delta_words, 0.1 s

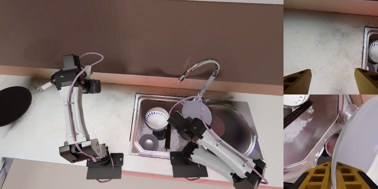R 250 794 319, 33 78 53, 58 -61 54, 4. L -254 624 440, 1 88 47, 100 -2 2, 61. Camera 1145, 0 84 54, 100 1 0

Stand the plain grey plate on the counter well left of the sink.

R left 16 up 18 away 9 tipaway 4 ccw 11 tipright 3 close 4 L right 20 down 18 away 3 tipnear 3 cw 2 tipright 4 close 1
